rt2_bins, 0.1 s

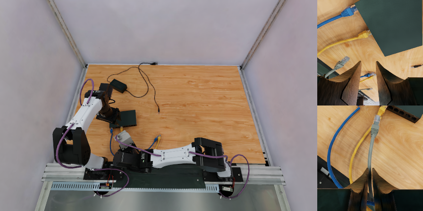R 106 183 82, 66 48 -57, 59 -81 1, 5. L 248 251 105, 4 -1 -100, 95 -30 4, 24. Camera -152 20 963, 51 1 -86, 1 -100 0

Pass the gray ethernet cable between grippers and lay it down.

0 130 133 131 127 129 137 255 123 137 133 128 128 118 148
